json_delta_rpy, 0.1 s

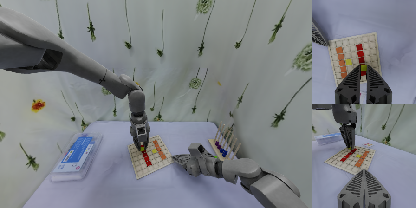R 273 -69 21, 57 60 -57, 73 -69 0, 0. L 324 107 44, 0 -1 -100, -26 97 -1, 22. Base. Camera -120 25 590, 87 0 -50, 0 -100 -1

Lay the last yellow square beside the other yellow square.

{"right": {"position": {"x": -0.5, "y": 0.0, "z": 0.0}}, "left": {"position": {"x": -1.2, "y": -12.4, "z": -3.4}, "rotation": {"roll": 0.1, "pitch": 0.0, "yaw": 2.8}, "grip": 0.16}}
